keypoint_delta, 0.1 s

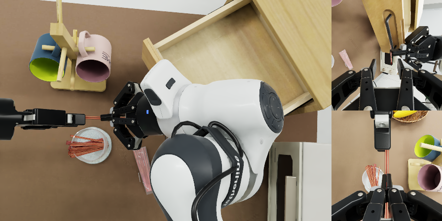R -57 676 50, -70 72 0, 0 0 100, 3. L -119 669 43, 89 45 1, 45 -89 1, 44. Camera 1010, 9 99 10, 100 -9 0

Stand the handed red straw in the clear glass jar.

R501497503499499505498499496 L506500508502491499500501498
